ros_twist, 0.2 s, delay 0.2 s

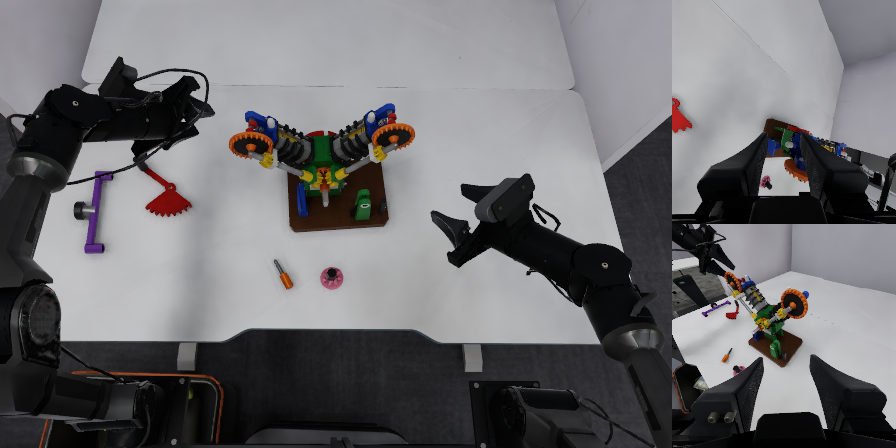R 291 -184 237, 65 59 -49, 67 -74 0, 61. L 435 225 246, 52 -47 -71, 32 -67 67, 41. Camera -1 3 849, 39 -1 -92, 1 -100 2

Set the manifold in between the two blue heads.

right_twist: {linear: {x: 0.000, y: 0.000, z: 0.000}, angular: {x: 0.00, y: 0.00, z: 0.00}}
right_gripper: {position: 0.060}
left_twist: {linear: {x: -0.009, y: 0.096, z: -0.077}, angular: {x: 0.04, y: 0.30, z: 0.33}}
left_gripper: {position: 0.044}
